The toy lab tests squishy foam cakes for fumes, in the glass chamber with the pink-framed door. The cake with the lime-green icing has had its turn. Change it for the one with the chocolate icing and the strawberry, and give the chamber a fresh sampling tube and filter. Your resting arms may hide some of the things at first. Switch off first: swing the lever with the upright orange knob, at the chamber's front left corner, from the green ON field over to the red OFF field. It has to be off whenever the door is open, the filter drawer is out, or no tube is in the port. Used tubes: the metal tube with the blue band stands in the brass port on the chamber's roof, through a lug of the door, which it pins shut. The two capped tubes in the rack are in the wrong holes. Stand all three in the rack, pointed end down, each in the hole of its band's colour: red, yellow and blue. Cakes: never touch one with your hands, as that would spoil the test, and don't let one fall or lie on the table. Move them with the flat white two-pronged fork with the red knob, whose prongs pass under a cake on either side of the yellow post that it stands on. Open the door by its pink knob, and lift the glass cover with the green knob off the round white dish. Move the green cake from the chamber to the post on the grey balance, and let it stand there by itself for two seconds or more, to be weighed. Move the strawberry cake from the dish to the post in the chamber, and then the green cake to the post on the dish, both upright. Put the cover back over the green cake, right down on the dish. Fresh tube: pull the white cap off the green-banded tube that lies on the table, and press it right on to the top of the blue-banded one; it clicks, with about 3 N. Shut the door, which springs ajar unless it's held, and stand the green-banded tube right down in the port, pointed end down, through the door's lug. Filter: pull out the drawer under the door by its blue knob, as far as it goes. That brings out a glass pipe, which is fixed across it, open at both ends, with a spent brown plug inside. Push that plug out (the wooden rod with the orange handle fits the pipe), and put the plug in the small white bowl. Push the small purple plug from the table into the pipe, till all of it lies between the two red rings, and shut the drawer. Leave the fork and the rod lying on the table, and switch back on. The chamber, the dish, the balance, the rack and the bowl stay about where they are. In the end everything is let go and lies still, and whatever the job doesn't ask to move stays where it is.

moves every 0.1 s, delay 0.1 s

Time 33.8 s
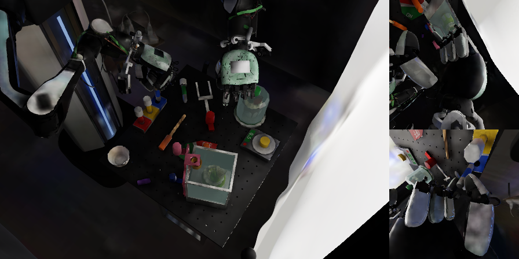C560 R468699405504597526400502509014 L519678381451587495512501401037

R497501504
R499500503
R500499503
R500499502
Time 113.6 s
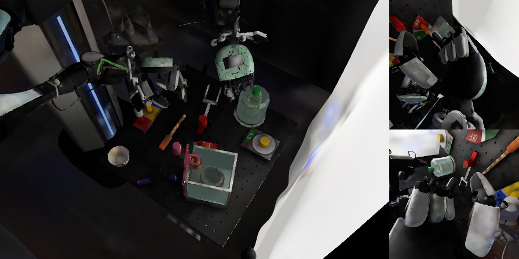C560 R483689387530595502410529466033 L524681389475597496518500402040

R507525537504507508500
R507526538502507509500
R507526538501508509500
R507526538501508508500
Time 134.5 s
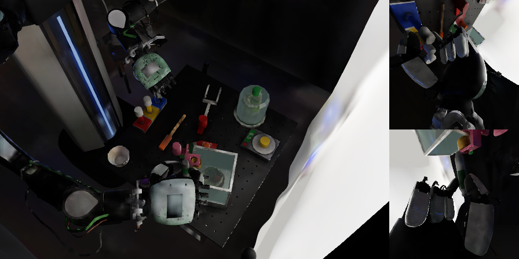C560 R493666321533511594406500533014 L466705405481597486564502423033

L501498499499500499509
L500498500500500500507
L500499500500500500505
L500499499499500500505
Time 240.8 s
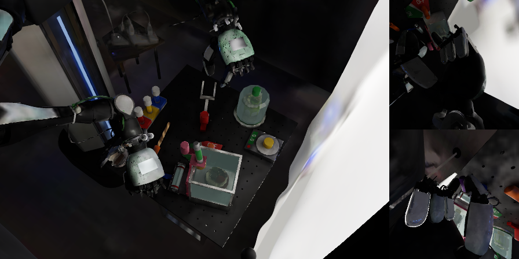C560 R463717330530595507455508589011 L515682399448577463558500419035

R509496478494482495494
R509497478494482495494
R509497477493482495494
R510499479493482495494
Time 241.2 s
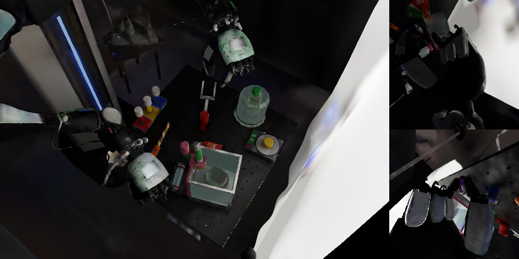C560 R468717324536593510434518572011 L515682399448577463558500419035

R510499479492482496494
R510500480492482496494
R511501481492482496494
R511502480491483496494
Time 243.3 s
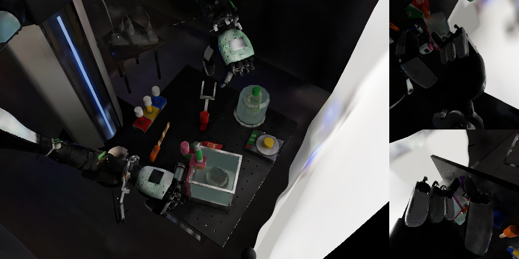C560 R480720316542589515411538525011 L515682399448577463558500419035

R502499501
hold
hold
hold
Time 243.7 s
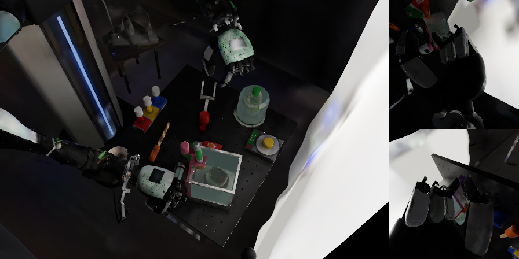C560 R480720316543589514411538525011 L515682399448577463558500419035

hold
R500500501500497500494
R500500502499493500494
R499500502498492501494
R498500499498493501494
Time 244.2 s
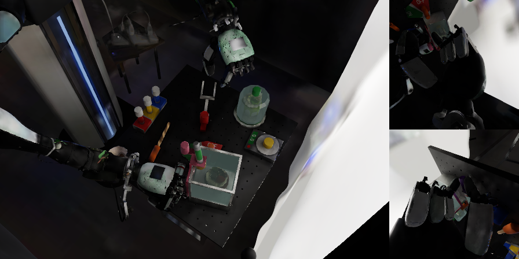C560 R481719319543589518410540519011 L515682399448577463558500419035

R498500500499496501494
R499500501
R500501503
R500501505
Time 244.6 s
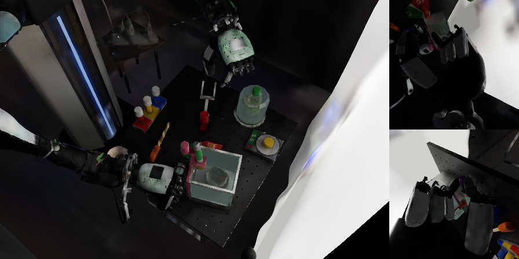C560 R481719319541589518409539514011 L515682399448577463558500419035

R500501506
R501500506
R502500507
R502500509
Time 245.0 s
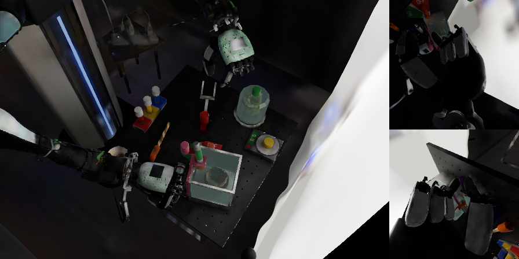C560 R481719320541590517409538515011 L515682399448577463558500419035

R502500508
R502500508
R502501508
R502501508
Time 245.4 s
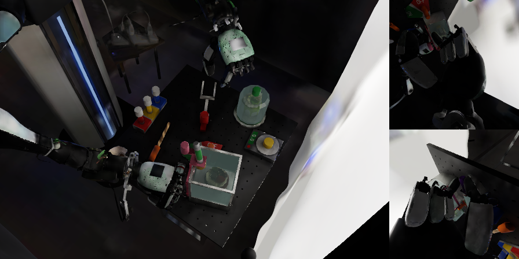C560 R481719320540590516409538515011 L515682399448577463558500419035

R502500508
R502501508
R502501507
R501500507
R501500507
R501501506
R501501505
R501501505
R501501505
R501501504
R501501504
R501500502
R499500495
R499500495
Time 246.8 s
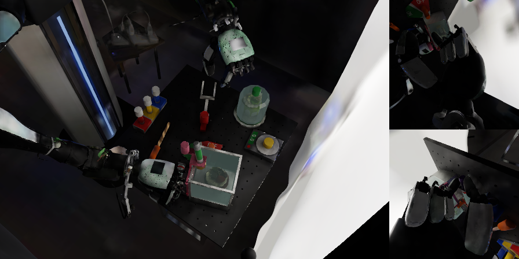C560 R481719322541589518409539514010 L515682399448577463558500419035

R499500496
R499500496
R499500496
R499500496
R499500497
R499500497
R499500497
R500500499
R501500502
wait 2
R500499501500500500525
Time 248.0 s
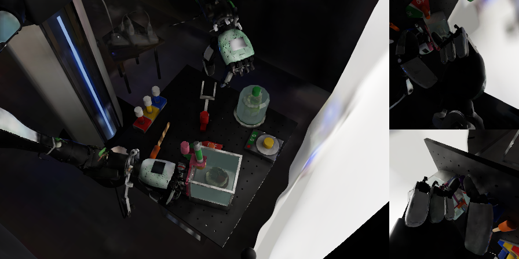C560 R482719322541590517409539515010 L515682399448577463558500419035

R500500501500500500525
R500499501500500499517
R498499496500501500512
R498500495500501500508
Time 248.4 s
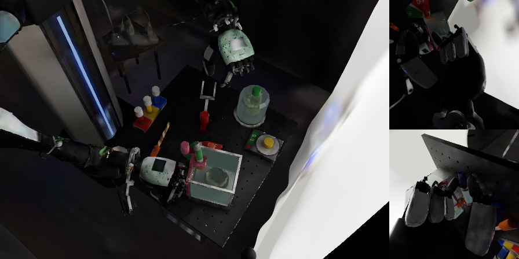C560 R482719324541589519409539515021 L515682399448577463558500419035

R499499495499501500506
R499499496499501500505
R499500497499500500505
R500500498500500500505
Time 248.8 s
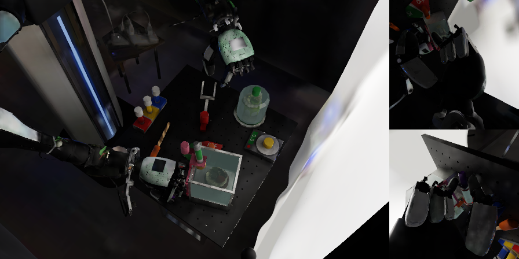C560 R482719324541589519409539515024 L515682399448577463558500419035

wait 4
R498491494
R497482488
R490475491499502502509
R483473498498503504509
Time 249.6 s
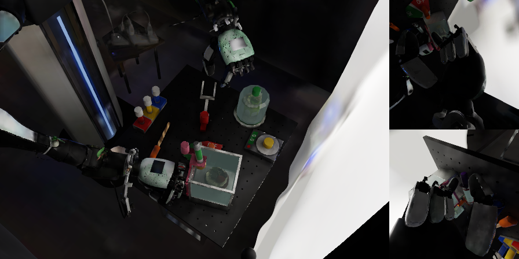C560 R481717322540590519409538515025 L515682399448577463558500419035

R478479515500503505507
R475484524501503506506
R475488530503503507505
R477490532503503507505
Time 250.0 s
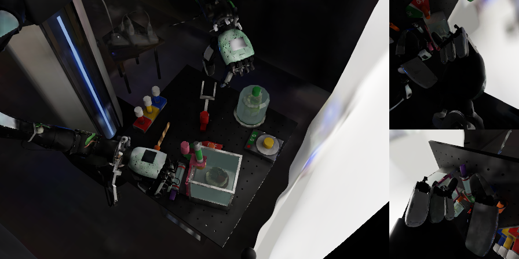C560 R473710327534593516407531519029 L515682399448577463558500419035

R478491533502504507500
R480492534502503507500
R489499538503504508500
R496506538503505508500
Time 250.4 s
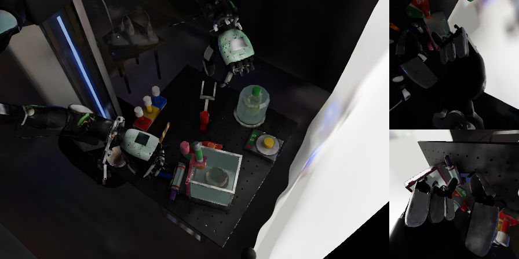C560 R464708338523596514405519525030 L515682399448577463558500419035

R502510541504504507500
R504508532503501505500
R506509527503500504500
R506509520502501504500
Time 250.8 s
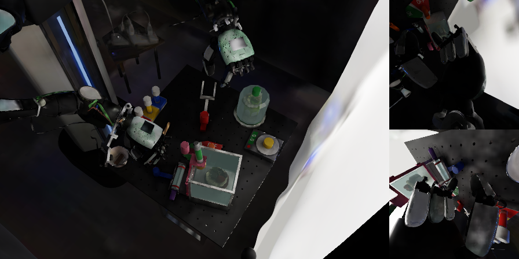C560 R464711349514598516405509530030 L515682399448577463558500419035

R506509518501502504500
R507508517501501503500
R506507514501501502500
R505506511501500502500
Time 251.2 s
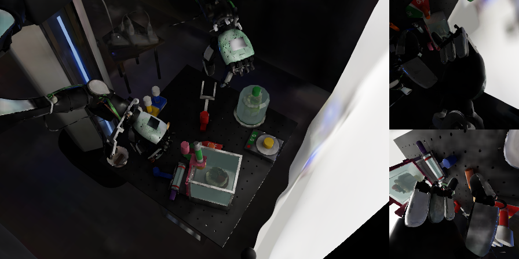C560 R465714354509598516406504533030 L515682399448577463558500419035

R504505509500500502500
R504504508500501502500
R504504508
R504504508501501502500
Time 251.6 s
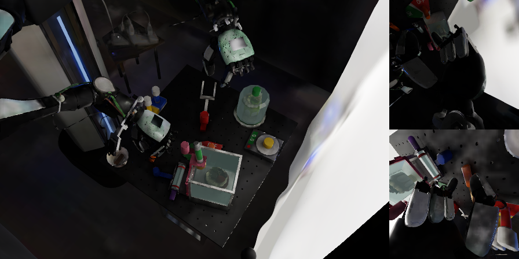C560 R466716357507598516406501534030 L515682399448577463558500419035

R502502505
R502500503
hold
hold
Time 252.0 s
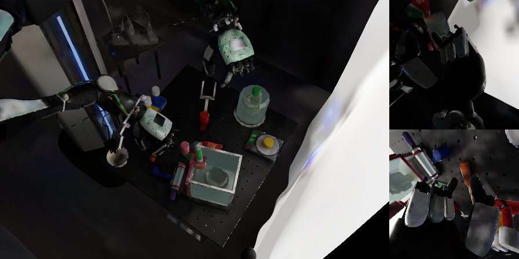C560 R466716359505598517406499535030 L515682399448577463558500419035

hold
R500506500
R500511500499501499500
R499513499
R498512500
R499510501500501500500
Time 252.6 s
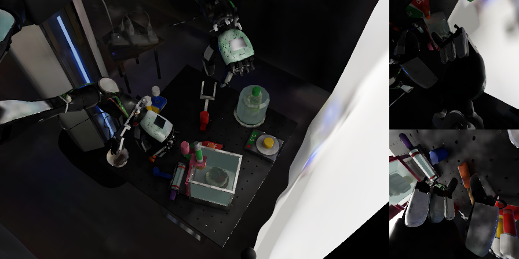C560 R467719358507598517407500536030 L515682399448577463558500419035

R500506500
R500506500
R500507500
R499508500
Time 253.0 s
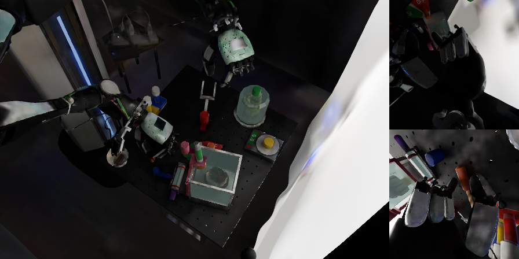C560 R467722358507598517407501537030 L515682399448577463558500419035

R499505501500500501468
R500503500500500501468
R500502499500500500483
R500501500500500500488
